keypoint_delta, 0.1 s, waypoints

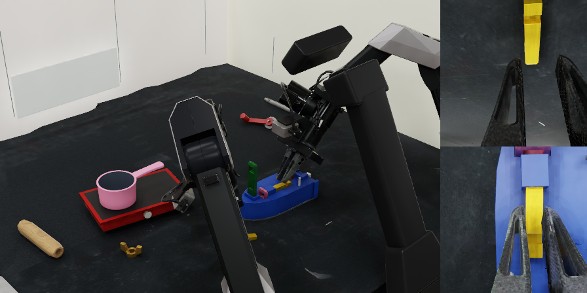R 140 764 1234, -53 75 -39, -60 0 80, 15. L 28 786 1104, 25 97 5, -21 0 98, 25. Camera 843, 0 49 87, 100 0 0

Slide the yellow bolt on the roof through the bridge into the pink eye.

R502485502531525517525526524 L501501499498499506500499497
